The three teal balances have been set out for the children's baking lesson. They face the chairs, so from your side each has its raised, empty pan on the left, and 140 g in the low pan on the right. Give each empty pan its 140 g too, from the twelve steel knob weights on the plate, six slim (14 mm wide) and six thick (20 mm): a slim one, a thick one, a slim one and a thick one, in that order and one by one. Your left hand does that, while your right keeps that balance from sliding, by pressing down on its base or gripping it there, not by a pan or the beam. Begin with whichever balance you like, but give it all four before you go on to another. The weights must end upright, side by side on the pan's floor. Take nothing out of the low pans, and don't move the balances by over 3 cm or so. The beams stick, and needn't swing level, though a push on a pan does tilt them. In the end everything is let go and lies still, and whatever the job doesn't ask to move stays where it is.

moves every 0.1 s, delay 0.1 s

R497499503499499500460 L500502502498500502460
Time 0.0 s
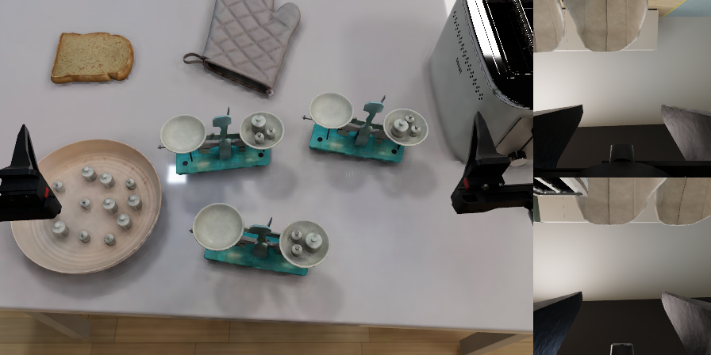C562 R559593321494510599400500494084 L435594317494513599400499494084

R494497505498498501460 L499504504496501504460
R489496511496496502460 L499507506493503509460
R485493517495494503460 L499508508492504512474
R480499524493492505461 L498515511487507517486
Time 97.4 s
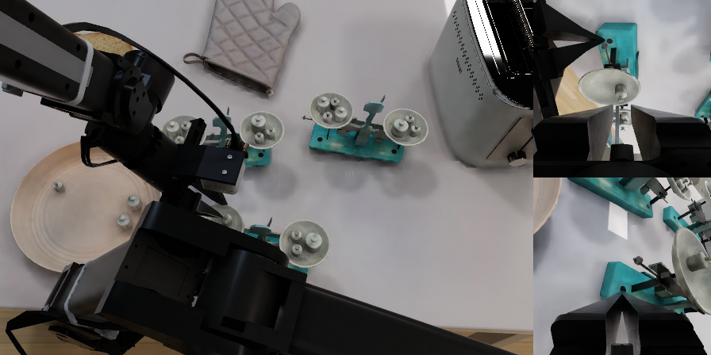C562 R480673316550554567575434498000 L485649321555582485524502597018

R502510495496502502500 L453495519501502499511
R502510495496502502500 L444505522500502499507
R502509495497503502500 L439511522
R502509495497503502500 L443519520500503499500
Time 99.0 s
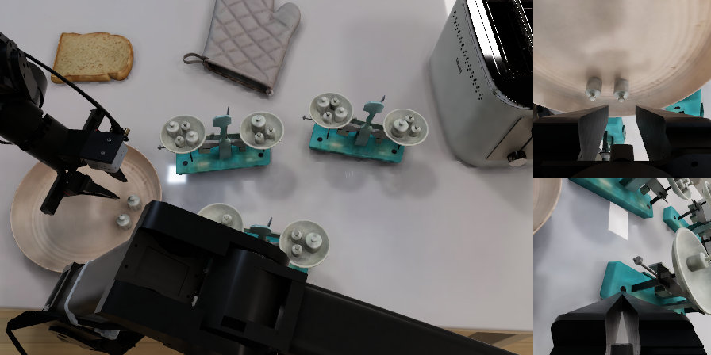C562 R480673316550555567575434498000 L446666337556582485525501597028

R502509495497503502500 L500500498
R502509495497503502500
R502510495497503502500
R502510495497503502500
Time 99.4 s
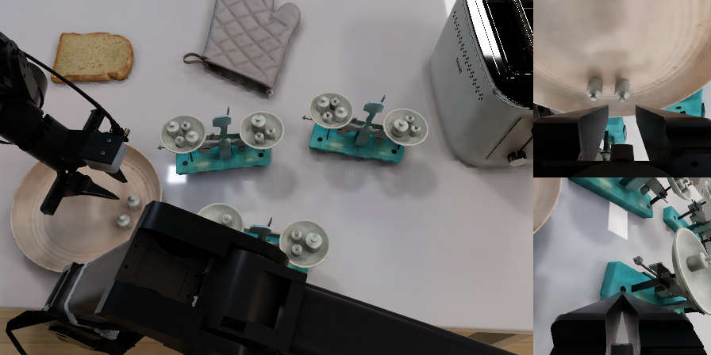C562 R480673316550554567575434498000 L446666337555582484526501597028

R502509495496502502500 L502504499
R502509495496502502500 L504508498
R502510495497503502500 L507513498
R502510495497503502500 L508515499
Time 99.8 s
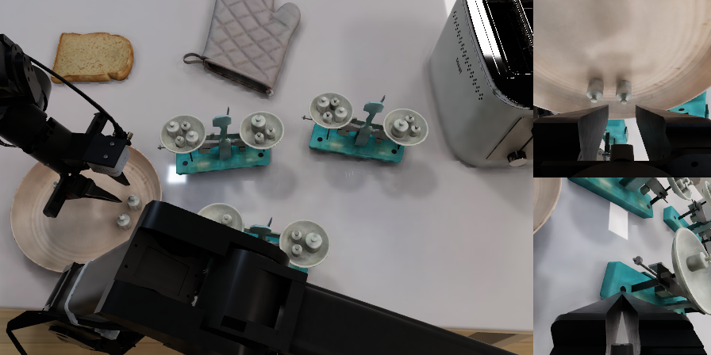C562 R480673316550555567575434498000 L447668336555582483526502596028

R502509495497503502500 L508513500
R502509495497503502500 L506510500
R502510495497503502500 L504506501
R502510495497503502500 L503504501
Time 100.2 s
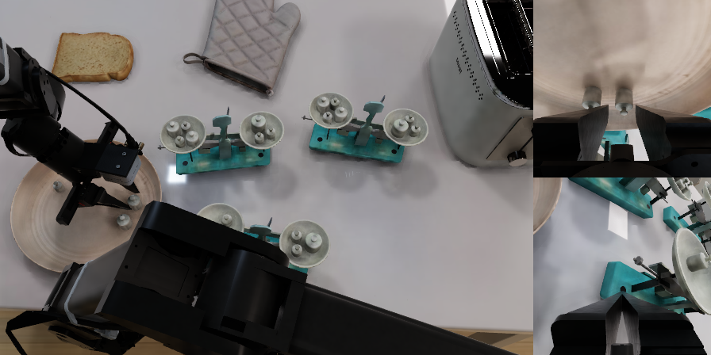C562 R480673316550554567575434498000 L449672335555582483527502596028

R502510495497502502500 L503502501
R502509495497502502500 L502502500
R502509495496503502500 L502500500500499499483
R502509495497503502500 L501499501500499499483
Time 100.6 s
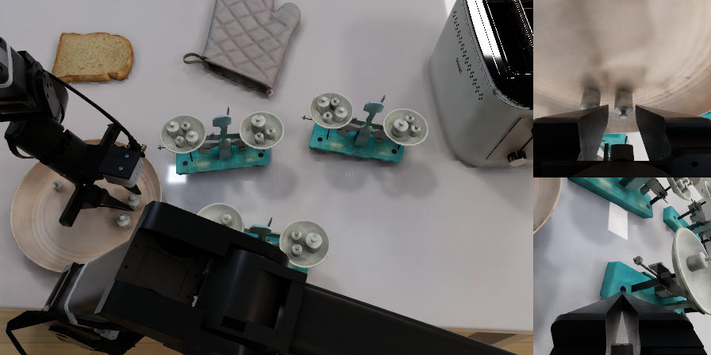C562 R480673316550554567575434498000 L450673335555582483527502596025

R502510495497503502500 L501499501500499499490
R502509495497502502500 L501499501500499499493
R502509495497502502500 L501499501501499499493
R502510495497502502500 L501499501501499499493
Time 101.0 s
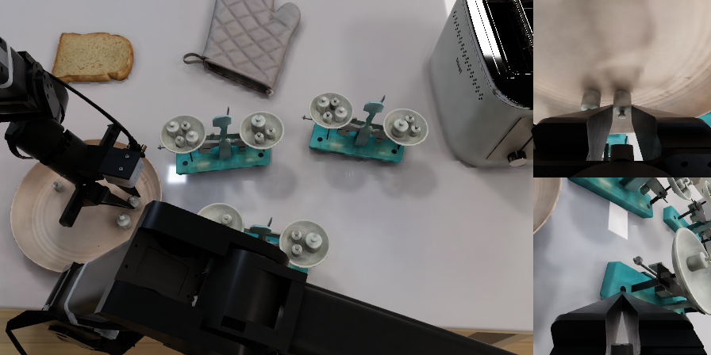C562 R480673316550555567575434498000 L450673335555582483527502596019

R502509495497503502500
R502509495497503501500
R502509495497502501500
R502509495497502502500
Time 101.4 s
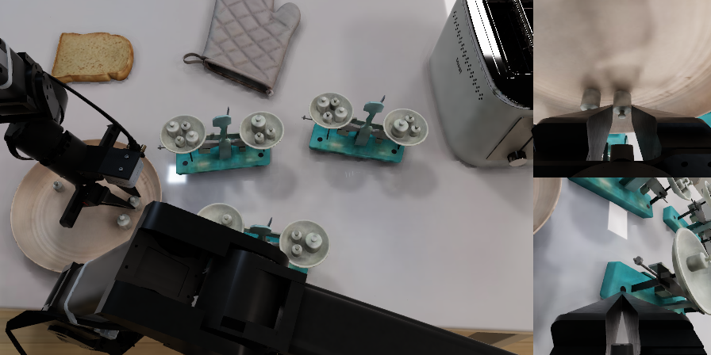C562 R480673316550554567575434498000 L450673335555582484526501597019

R502510495497502502500
R502510495497503502500
R502509495497503502500
R502509495497502502500 L500491501
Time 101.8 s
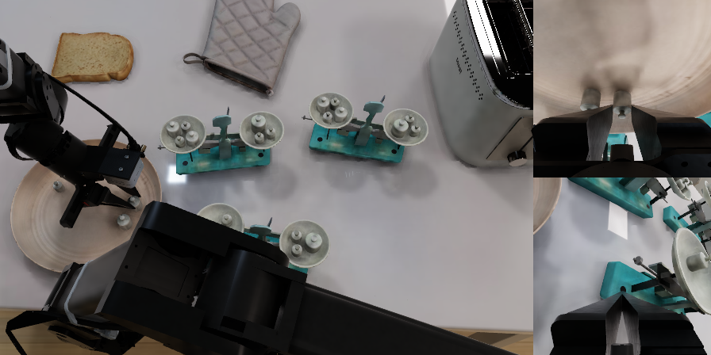C562 R480673316550554567575434498000 L450673335555582484526501597019

R502510495496502502500 L500484501
R502510495496502502500 L504469497
R502509495497503502500 L507460493
R502509495497503501500 L520452486
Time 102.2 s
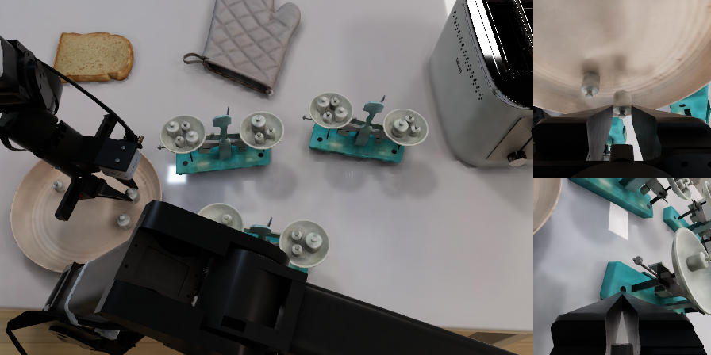C562 R480673316550555567575434498000 L451665336555582486526499597019

R502509495497503502500 L530450479
R502509495497503502500 L541455473
R502510495497502502500 L545461471497499499490
R502510495497502502500 L548470470
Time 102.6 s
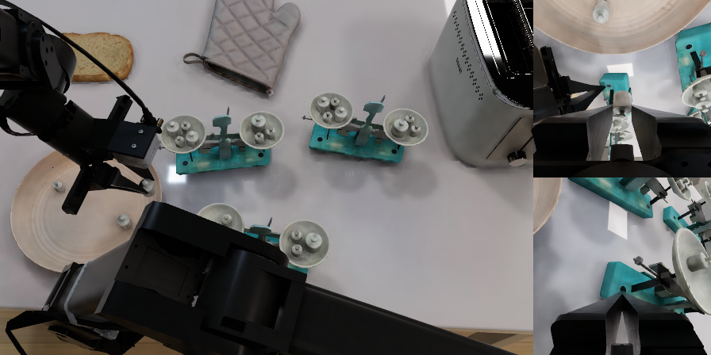C562 R480673316550554567575434498000 L465646327555582484527501596019

R502509495497503502500 L549476472
R502509495497503502500 L544488475
R502509495496503502500 L539496479
R502509495496502502500 L527509487
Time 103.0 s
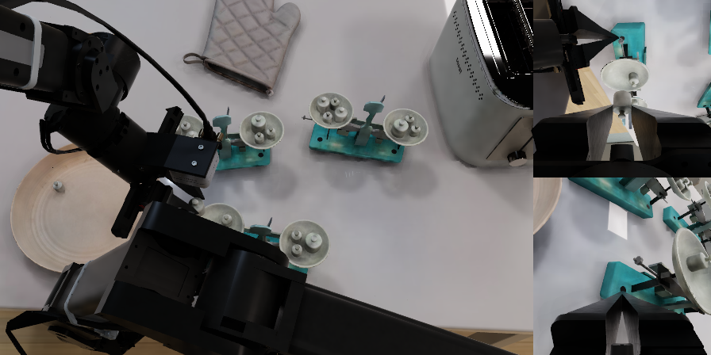C562 R480673316550554567575434498000 L481640317555582483528502596019

R502510495497502502500 L520518493
R502510495497503502500 L510523499
R502509495497503502500 L504523501
R502509495497503502500 L500519504
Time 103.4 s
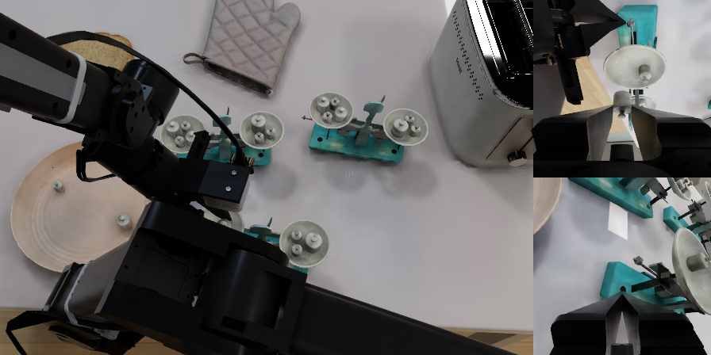C562 R480673316550554567575434498000 L488647314555581483526502597019

R502510495497503502500 L500515503
R502510495496503502500 L500511503
R502509495497503502500 L500509502
R502510495497503502500 L499508501
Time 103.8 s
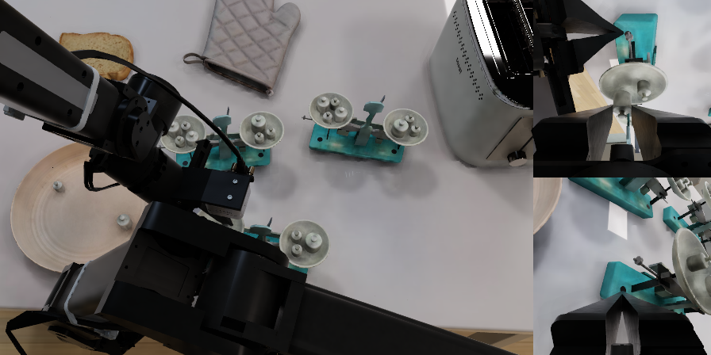C562 R480673316550554567575434498000 L488651314556581484526502597019

R502510495496503502500 L499507501
R502509495496502502500 L499504501
R502510495497502502500 L500502501
R502510495497503502500 L500502501
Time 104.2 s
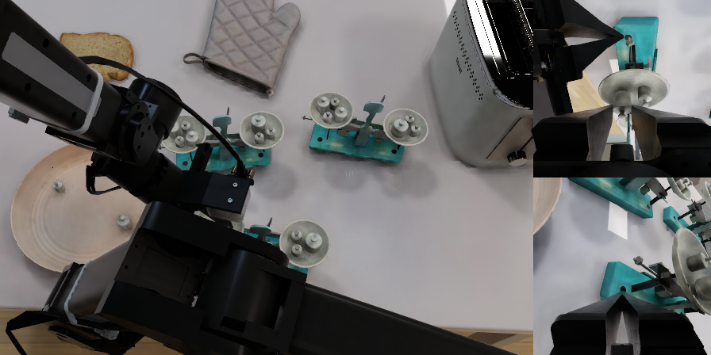C562 R480673316550554567575434498000 L488653314556581484526502597019

R502509495497503502500 L499502501
R502509495497503502500 L499502501
R502510495497503502500
R502510495497503502500
